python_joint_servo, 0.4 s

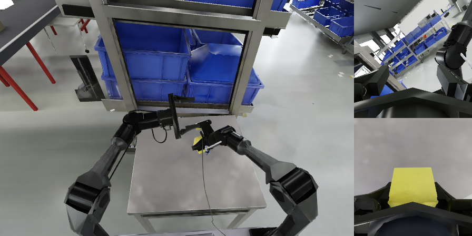R joints 28 100 -77 5 42 2, 387 -81 94, 40 26 -88, -40 91 9, 57. L joints -20 99 -93 -91 61 -48, 355 -24 355, 15 -99 3, -77 -14 -63, 84. Camera -83 36 814, 67 0 -74, -3 -100 -3
right.servo_j([0.485, 1.741, -1.348, 0.096, 0.733, 0.036])
right.gripper.move(0.057)
left.servo_j([-0.346, 1.733, -1.620, -1.587, 1.066, -0.836])
left.gripper.move(0.084)

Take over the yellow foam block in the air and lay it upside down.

right.servo_j([0.546, 1.824, -1.282, -0.148, 0.483, 0.183])
right.gripper.move(0.046)
